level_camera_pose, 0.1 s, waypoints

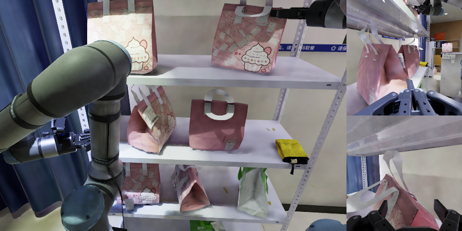R 378 13 818, -56 0 83, 83 0 56, 88. L -258 435 661, 93 0 36, 36 0 -93, 0. Camera 966, 0 47 89, 100 0 0
R594503454444500583583500556088 L436609415593500536536500407000

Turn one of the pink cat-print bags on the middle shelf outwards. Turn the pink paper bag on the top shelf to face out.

R591503453445500583583500555088 L441608416593500536536500407000
